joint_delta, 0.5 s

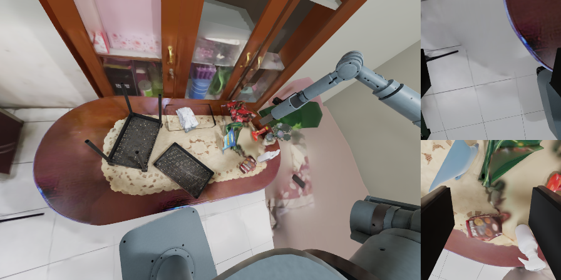R joints 60 15 -22 -106 93 78 14, 535 -538 331, 12 5 -99, 27 -96 -2, 53. L joints -61 14 23 -117 -92 74 -22, 592 526 336, 16 -11 -98, -31 -95 5, 87. Base. Head -27 68. Camera 339 -22 785, 30 -40 -86, -34 -89 29

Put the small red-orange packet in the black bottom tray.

R438525448558385421836501 B500500500 E500500
